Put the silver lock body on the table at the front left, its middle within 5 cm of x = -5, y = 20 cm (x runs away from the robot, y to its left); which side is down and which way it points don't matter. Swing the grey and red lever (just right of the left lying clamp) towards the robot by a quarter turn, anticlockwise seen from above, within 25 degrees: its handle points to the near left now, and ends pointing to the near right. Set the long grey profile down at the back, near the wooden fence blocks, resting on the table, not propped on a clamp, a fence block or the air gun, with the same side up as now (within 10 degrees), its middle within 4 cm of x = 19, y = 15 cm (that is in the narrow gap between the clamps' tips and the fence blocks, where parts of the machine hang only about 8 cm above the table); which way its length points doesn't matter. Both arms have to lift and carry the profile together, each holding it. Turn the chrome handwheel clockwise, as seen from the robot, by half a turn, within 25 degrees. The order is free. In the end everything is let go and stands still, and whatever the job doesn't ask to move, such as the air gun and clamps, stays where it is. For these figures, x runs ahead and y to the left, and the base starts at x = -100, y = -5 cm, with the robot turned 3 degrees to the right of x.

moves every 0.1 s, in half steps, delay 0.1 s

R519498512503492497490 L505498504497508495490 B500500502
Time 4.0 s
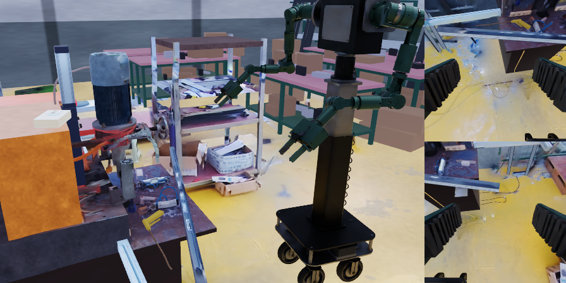C520 R508647829430568478469498595080e627595873 L576644603430567476469502595080e697595639 E500548

R531486522508486496490 L513500504493518489490
R551486537510478495500 L522500505490528486495
R567484547513472492500 L525500508487536483500
R579484555516470490500 L531498508486542479500
R583484556516468490500 L534496511485546476500
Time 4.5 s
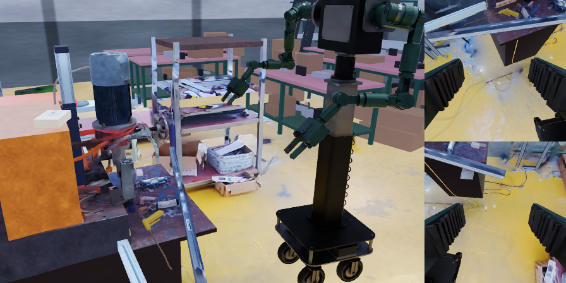C520 R523646837440575472451493587071e630590890 L580643607432573487493511599071e700591628 E500548

R586486559516466488500 L537496510483548476500
R584484559518466489500 L537496510483550476500
R585484557518466489500 L535496509483550476500
R587486555516466488500 L535494509482548477500
R587488555516466488500 L535494507482548477500
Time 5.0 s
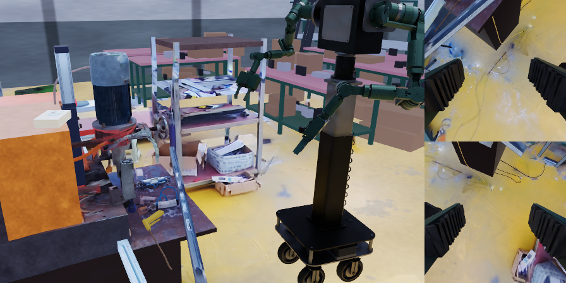C520 R550643856461587469423488563071e634570920 L591641612450586505547522586071e697580605 E500548

R587486557516466488500 L535494507483550476500
R587486555516466488500 L534492507485548476500
R587488555516466488500 L534492507485548476500
R589488556516466488500e543458522 L533494509483548476500
R590488554516466488500e554472509 L533492509482548477500
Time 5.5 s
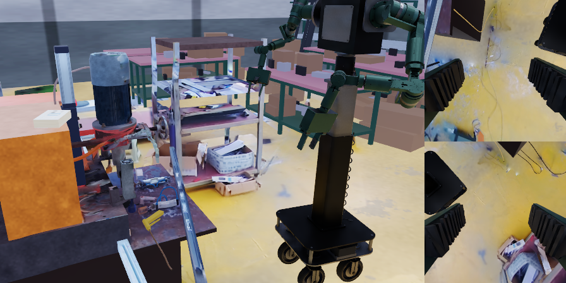C520 R572641871479594474407490536071e639551935 L599640617472595511582518555071e689572596 E500548

R588488554514468488500 L534492507484548478500
R587488555514468488500 L532492506484546478500
R575490547514470490500e569508480 L526494504485538481500
R564490537511476491500e571524468 L521494500488532484500
R548492528508482494500 L515496499491524489500
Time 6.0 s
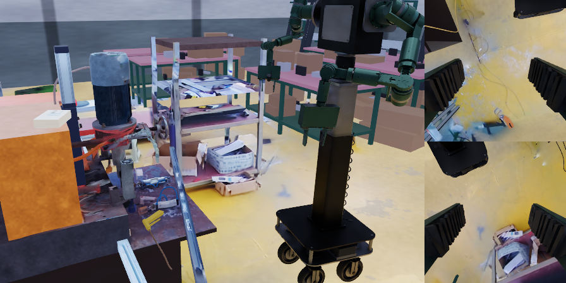C520 R599638888500599486400500504071e654546935 L608637621496600504599504511071e677568594 E500548

R530494518505486497500 L511498497492516491500
R513496506503492499500e519514485 L508500494495508496500
R499498497e507514490 L502500492
R492498493 L501500492
R492498493 L503502490
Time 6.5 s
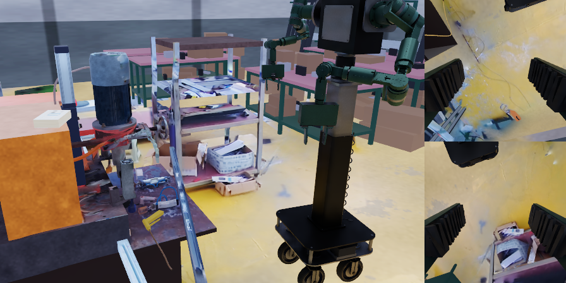C520 R604638891503599488400502498071e661547932 L609637622499600501600501503071e674568595 E500548

R493498496 L502502492
R493498496 L502500494
R495498496
R497498497
hold
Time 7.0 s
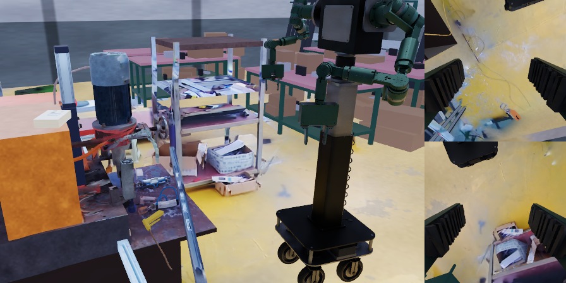C520 R603637890502599488400502498071e661548932 L609637621499600501600501503071e673568595 E500548

B505500501
B510501502
B515502502
B518503502
B518503502
B518504502
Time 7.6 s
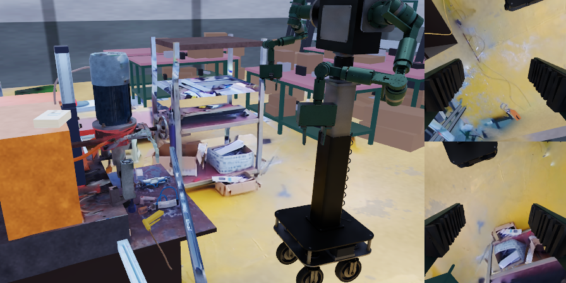C520 R599637889502599488400501497071e657548930 L606637620499600501600501504071e671568593 E500548

B518504503
B518504503
B518504502
B519504502
B519504502
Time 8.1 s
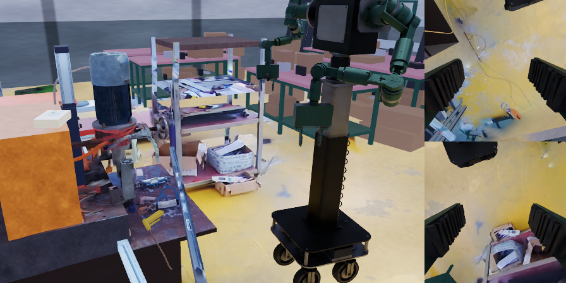C520 R593637886502599488400501497071e651548928 L602637617499600501600501504071e667568591 E500548

B519504503
B518504503
B518504502
B518503502
B518503503
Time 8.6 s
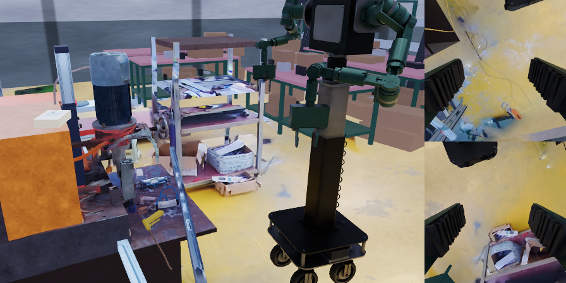C520 R587637882502599488400501496071e645548925 L597637614499600501600501505071e662568588 E500548

B519503503
B519504502
B519504502
B518504502
B518504503
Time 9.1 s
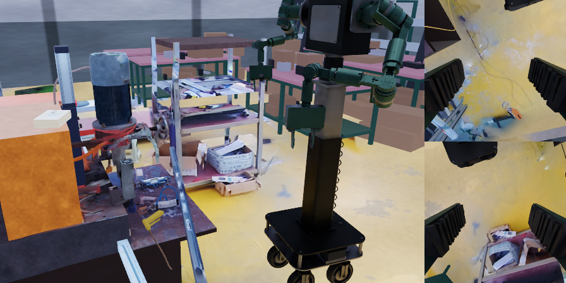C520 R580637879502599488400501495071e638548922 L592637610499600501600501505071e657568585 E500548

B518504503
B518504502
B518504502
B518504503
B519504503
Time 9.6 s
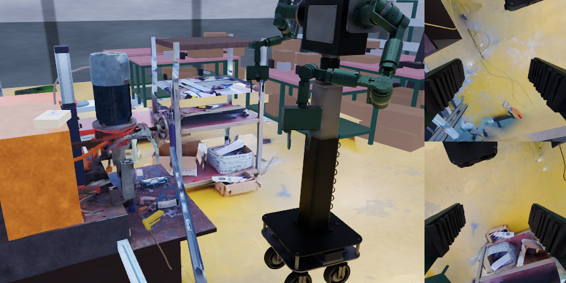C520 R575637876502599488400501495071e632548919 L588637607499600501600501506071e653568582 E500548

B519504502
B519504502
B519504502
B518504503
B518504503
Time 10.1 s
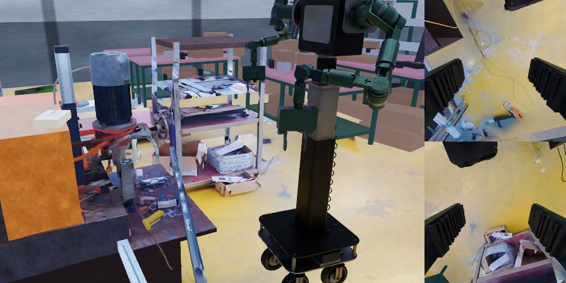C520 R569637873502599488400501494071e626548916 L584637604499600501600501506071e649568579 E500548

B518503503
B518503502
B518503502
B519504502
B519504503
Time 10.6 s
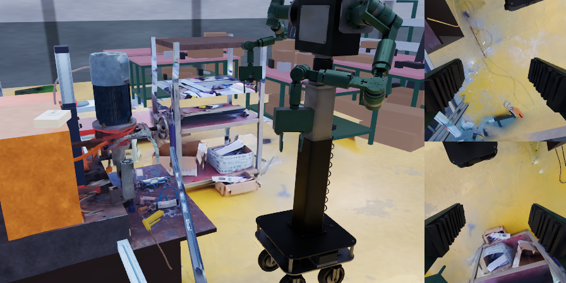C520 R562637869502599488400501494071e619548913 L579637601499600501600501507071e644568576 E500548

B519504503
B518504503
B518504503
B518504502
B518504502
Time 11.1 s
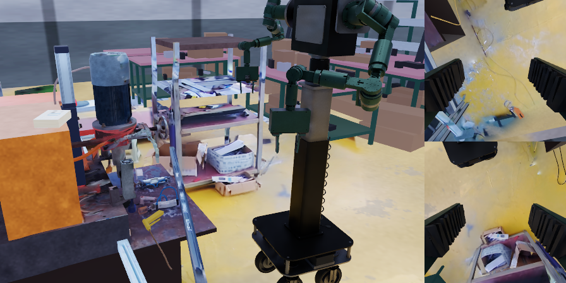C520 R557637866502599488400501493071e613548910 L575637598499600501600501508071e640568574 E500548

B519504502
B519504502
B519504503
B518504503
B518504503
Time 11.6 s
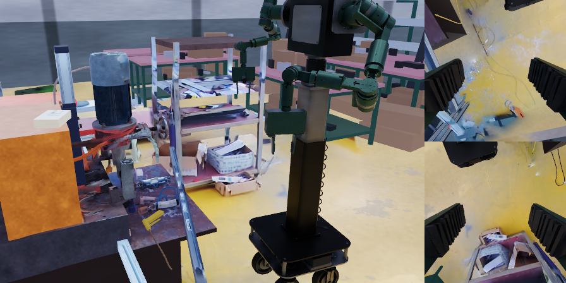C520 R551637863502599488400501493071e607548907 L570637594499600501600501508071e636568571 E500548

B518504502
B518503502
B519503502
B519503503
B519504503
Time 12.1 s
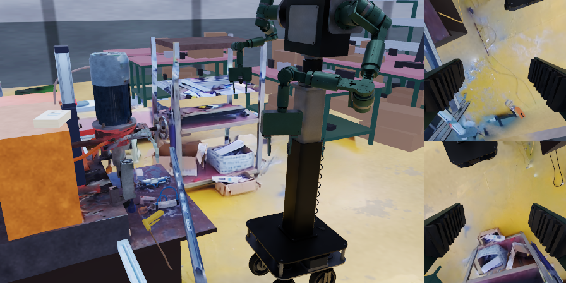C520 R544637859502599488400501492071e600548904 L565637591499600501600501509071e631568568 E500548

B518504503
B518504502
B518504502
B518504502
B519504502
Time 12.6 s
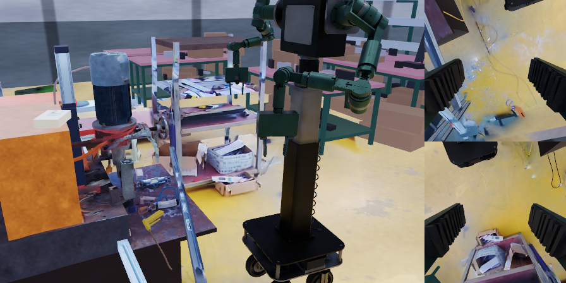C520 R539637856502599488400501491071e595548901 L561637588499600501600501509071e627568565 E500548

B519504503
B519504503
B519504503
B518504502
B518504502
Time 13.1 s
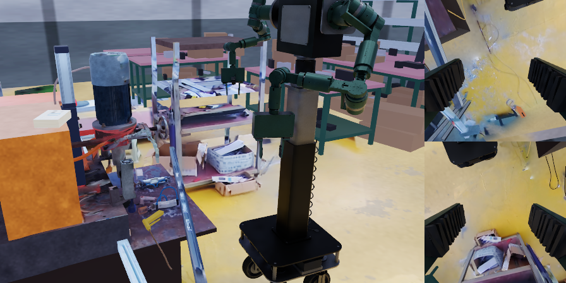C520 R532637852503599488400501491071e588548897 L556637584499600501600501510071e623568562 E500548

B518504502
B518504503
B518503503
B519503503
B519503502
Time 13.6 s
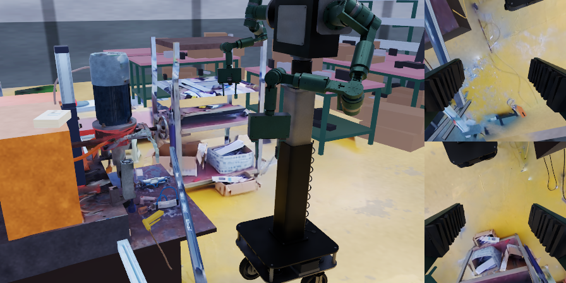C520 R526637848503599488400501490071e582548894 L552637580499600501599501510071e618568559 E500548

B519504502
B519504502
B518504502
B518504503
B518504503
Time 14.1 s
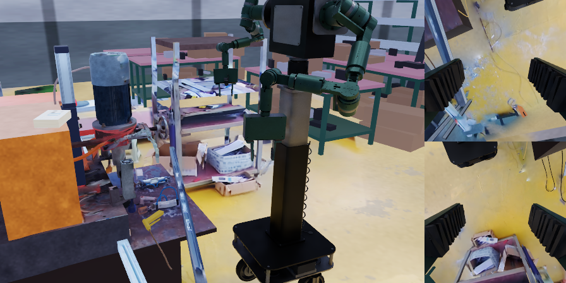C520 R521637845503599488401501490071e576548891 L548637577499600501599501511071e614568556 E500548

B518504502
B519504502
B519504502
B519504503
B518504503
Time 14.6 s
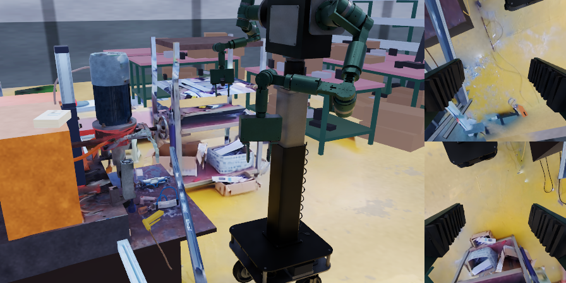C520 R515637841503599488401501489071e569548887 L543637574499600501599501511071e610568552 E500548

B518504503
B518503502
B518503502
B519503502
B519504502
